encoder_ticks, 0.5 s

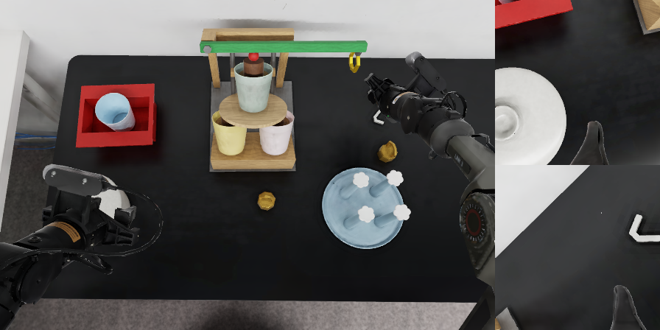R joints -1 126 -77 2 10 41, 517 -303 112, 56 -1 -83, -58 -72 -38, 33. L joints -18 67 -38 -4 35 -1, 260 207 245, 45 -18 -87, -27 -96 6, 57. Camera 149 -6 859, 28 -1 -96, -2 -100 0
2038,3481,1170,2071,2167,2520,33,1848,2812,1620,1999,2442,2037,57

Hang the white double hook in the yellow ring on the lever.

2014,3537,1052,2109,2321,2592,33,1975,2698,1585,2027,2576,2028,58
